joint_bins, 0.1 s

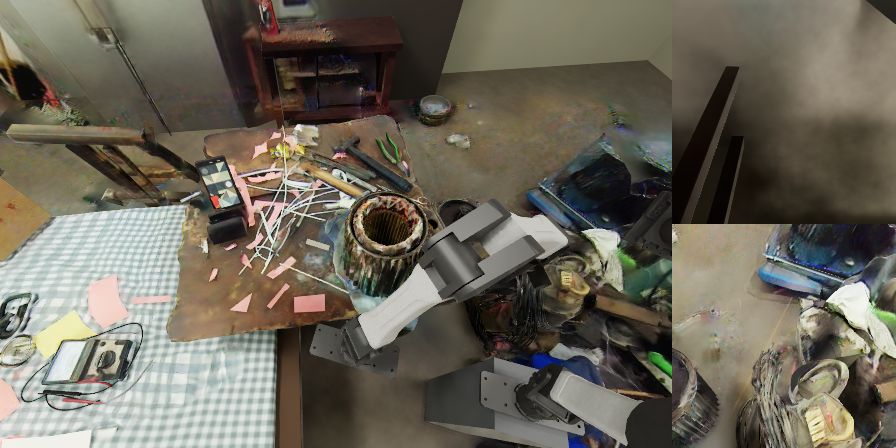R joints -21 70 67 -38 0 0, 310 -308 211, 70 -27 -66, -36 -93 1, 46. L joints -51 119 85 -66 -4 17, 209 -28 19, -6 18 -98, -93 -37 -1, 34. Camera -122 191 728, 51 15 -84, 27 -96 -1

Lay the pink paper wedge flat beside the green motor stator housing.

128 128 128 128 128 128 160 128 128 128 128 128 128 104
